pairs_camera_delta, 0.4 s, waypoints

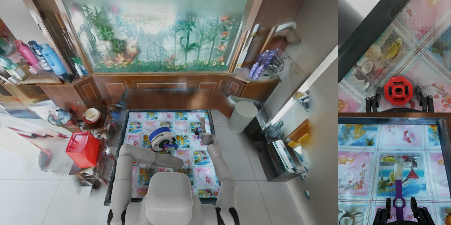R 265 173 1384, -3 -10 99, 100 -3 3, 38. L -14 524 1150, -19 74 64, -69 -56 45, 67. Camera 1237, 1 -64 -77

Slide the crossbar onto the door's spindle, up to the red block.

R: position x=-2 y=+4 z=+12 rotation rx=+0.1 ry=+0.0 rz=-0.3 grip=-1 | L: position x=+0 y=+0 z=+0 rotation rx=-0.1 ry=-0.1 rz=+0.0 grip=+1
